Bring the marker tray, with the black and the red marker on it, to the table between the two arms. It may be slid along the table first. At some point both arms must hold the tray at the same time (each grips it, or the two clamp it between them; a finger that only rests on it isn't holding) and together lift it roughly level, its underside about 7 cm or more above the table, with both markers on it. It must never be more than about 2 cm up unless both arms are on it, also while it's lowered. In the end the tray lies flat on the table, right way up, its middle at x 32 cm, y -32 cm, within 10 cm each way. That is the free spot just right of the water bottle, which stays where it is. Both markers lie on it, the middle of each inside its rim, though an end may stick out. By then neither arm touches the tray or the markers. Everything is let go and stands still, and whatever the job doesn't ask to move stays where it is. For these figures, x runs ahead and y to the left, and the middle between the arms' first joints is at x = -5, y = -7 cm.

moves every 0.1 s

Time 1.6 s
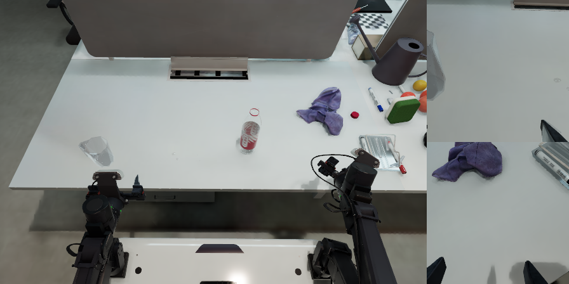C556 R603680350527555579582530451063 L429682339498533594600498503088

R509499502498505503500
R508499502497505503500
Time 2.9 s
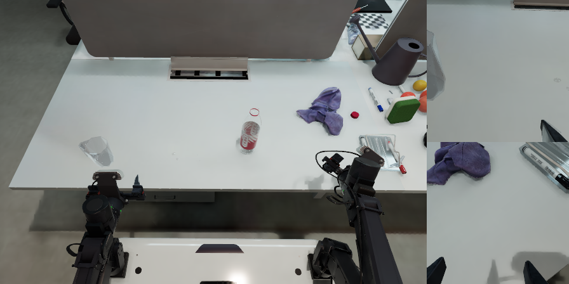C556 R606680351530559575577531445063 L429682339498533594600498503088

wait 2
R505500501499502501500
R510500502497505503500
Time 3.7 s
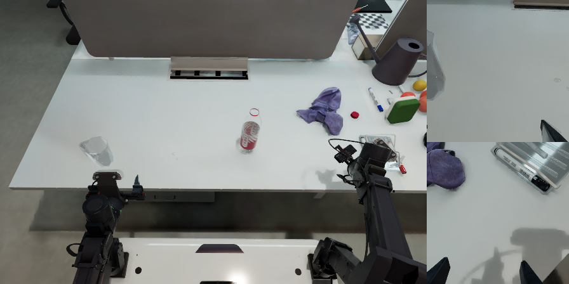C556 R617680354535571562563531429055 L429682339498533594600498503088

R527506503489515511494
R526506502489515511500
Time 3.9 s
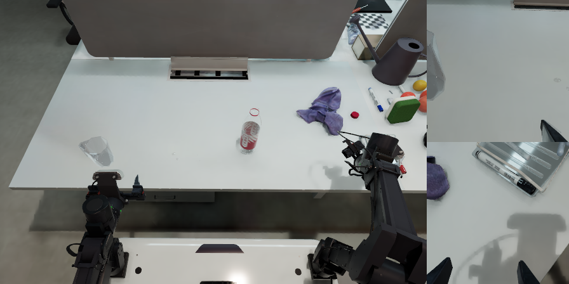C556 R622680356536577553553530421052 L429682339498533594600498503088

R525506501489515511495
R525506501488515511500
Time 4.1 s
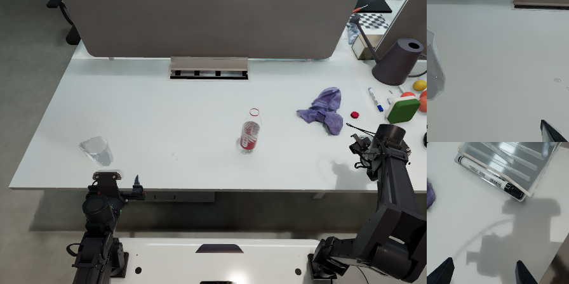C556 R627681357535582545543528414049 L429682339498533594600498503088

R525507500488516511494
R525509500488516511495
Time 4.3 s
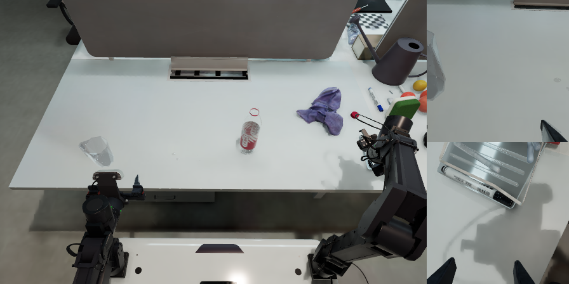C556 R633681359534587535533524409045 L429682339498533594600498503088

R524511499488516511494
R524511499488515511500
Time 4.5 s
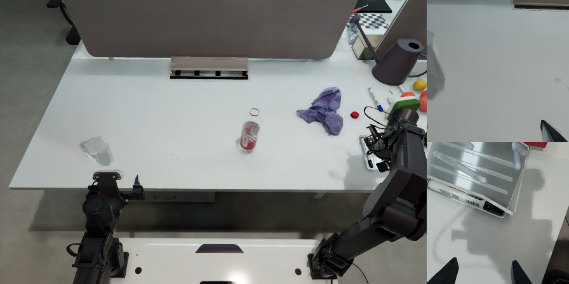C556 R638683360531591526522519404041 L429682339498533594600498503088

R524513498488515511494
R522515498488515510495
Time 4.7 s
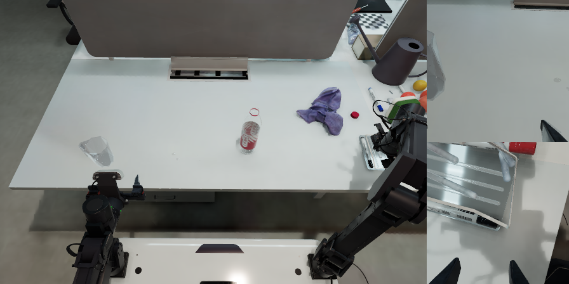C556 R643685362528595517512514402038 L429682339498533594600498503088

R512512496491510507500
R508511495493508506495
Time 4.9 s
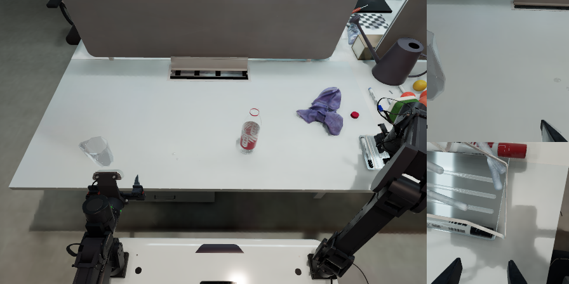C556 R646687362525596511505510401035 L429682339498533594600498503088

R508510496494507506500
R509512496494507506500
